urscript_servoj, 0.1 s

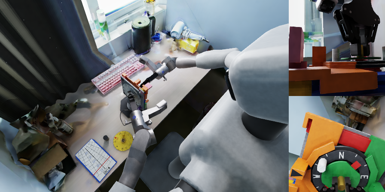R joints 51 40 -81 -60 98 35 65, 433 -38 134, -3 100 3, 33 3 -94, 11. L joints -19 46 65 -124 47 41 -4, 430 30 170, 87 -45 -20, -23 0 -97, 0. Camera 91 256 798, 37 -36 -85, -69 -72 0
servoj([0.8949, 0.6898, -1.4177, -1.0490, 1.7141, 0.6038, 1.1321]) # right
rq_move(216) # right
servoj([-0.3288, 0.8060, 1.1406, -2.1557, 0.8147, 0.7092, -0.0737]) # left
rq_move(255) # left

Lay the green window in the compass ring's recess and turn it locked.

servoj([0.8922, 0.6810, -1.4176, -1.0461, 1.7175, 0.6035, 1.1289]) # right
rq_move(255) # right
